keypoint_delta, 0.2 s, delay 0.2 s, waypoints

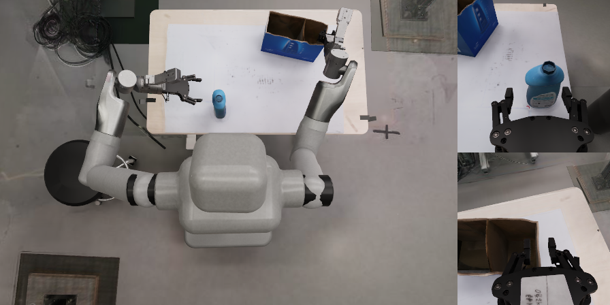R 394 1115 608, 16 61 77, 98 -1 -19, 25. L -103 1112 380, 91 41 4, 5 0 -100, 70. Camera 1323, 1 99 13, 100 -1 0

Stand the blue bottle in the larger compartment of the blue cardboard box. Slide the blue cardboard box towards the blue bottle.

R500499500504500499495501501 L522500505490496471514496471
